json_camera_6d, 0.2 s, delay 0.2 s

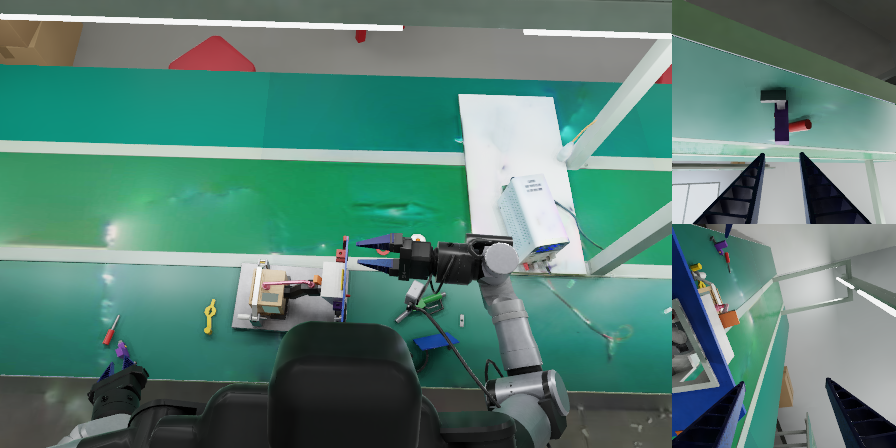R 55 65 1027, -99 -2 11, -8 -58 -81, 69. L -514 329 1120, -35 -27 90, -88 43 -21, 31. Camera 1227, 1 -41 -91
{"right": {"position": [0.055, 0.065, 1.027], "rotation": [-0.084, 0.812, -0.577, -0.080, -0.583, -0.809], "gripper": 0.069}, "left": {"position": [-0.514, 0.329, 1.120], "rotation": [0.326, 0.862, 0.388, -0.880, 0.427, -0.209], "gripper": 0.031}}

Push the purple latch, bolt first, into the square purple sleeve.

{"right": {"position": [0.055, 0.065, 1.027], "rotation": [-0.084, 0.812, -0.577, -0.079, -0.583, -0.808], "gripper": 0.070}, "left": {"position": [-0.523, 0.322, 1.143], "rotation": [0.326, 0.861, 0.390, -0.879, 0.428, -0.209], "gripper": 0.030}}
